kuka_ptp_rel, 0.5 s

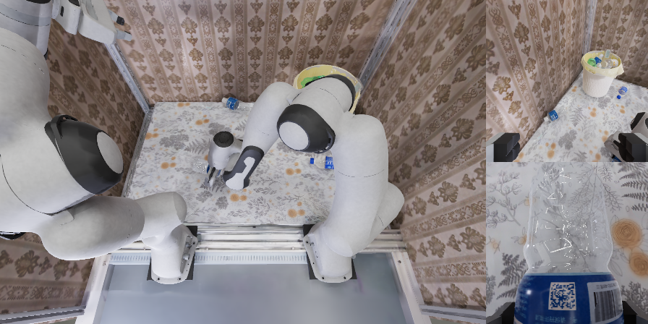R joints 37 31 14 -133 -26 176 48, 301 154 54, 8 24 -97, 95 -32 0, 62. L joints 17 -20 5 -112 -47 95 133, 478 355 600, 34 -66 -66, -89 -46 1, 77. Camera -169 6 952, 49 2 -87, 0 -100 -3

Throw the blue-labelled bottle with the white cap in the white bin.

R: PTP_REL {A1 -20.18, A2 -21.13, A3 15.69, A4 -3.82, A5 19.41, A6 -22.07, A7 -31.25}
R: GRIP(57.0)
L: GRIP(77.7)
